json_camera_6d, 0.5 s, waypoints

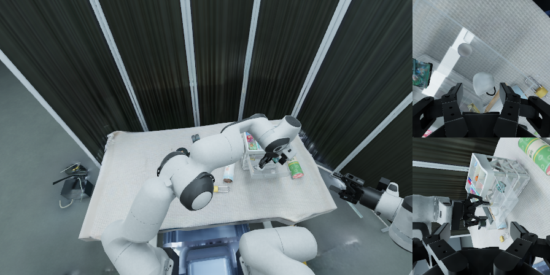R 535 185 800, -62 -32 72, 31 74 60, 85. L 315 137 1011, -10 62 78, -75 47 -47, 53. Camera 1078, -3 -63 -77
{"right": {"position": [0.535, 0.185, 0.800], "rotation": [0.723, -0.591, 0.359, 0.306, 0.739, 0.600], "gripper": 0.085}, "left": {"position": [0.315, 0.137, 1.011], "rotation": [0.652, 0.633, -0.418, -0.751, 0.465, -0.468], "gripper": 0.053}}

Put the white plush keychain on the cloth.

{"right": {"position": [0.534, 0.185, 0.800], "rotation": [0.722, -0.592, 0.359, 0.306, 0.738, 0.602], "gripper": 0.085}, "left": {"position": [0.304, 0.165, 1.044], "rotation": [0.690, 0.613, -0.385, -0.716, 0.497, -0.490], "gripper": 0.053}}
